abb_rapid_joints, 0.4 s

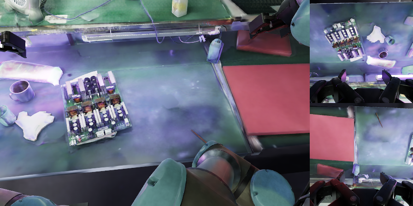R joints 45 -127 110 -95 -70 -41, 374 -360 435, 49 0 -87, -1 100 0, 87. L joints 72 -128 112 -104 -83 -14, 372 356 430, 50 -2 -87, 4 100 -1, 87. Camera -115 14 807, 60 -7 -80, -11 -99 0
T_ROB_R: MoveAbsJ [45.0,-127.5,109.6,-94.7,-69.9,-41.2], vmax, fine, tool0;
T_ROB_R: g_MoveTo 87.4;
T_ROB_L: MoveAbsJ [71.6,-127.6,112.4,-104.1,-82.8,-14.1], vmax, fine, tool0;
T_ROB_L: g_MoveTo 87.0;

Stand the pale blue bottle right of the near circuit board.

T_ROB_R: MoveAbsJ [42.1,-121.3,116.3,-105.8,-61.2,-51.8], vmax, fine, tool0;
T_ROB_L: g_MoveTo 87.6;
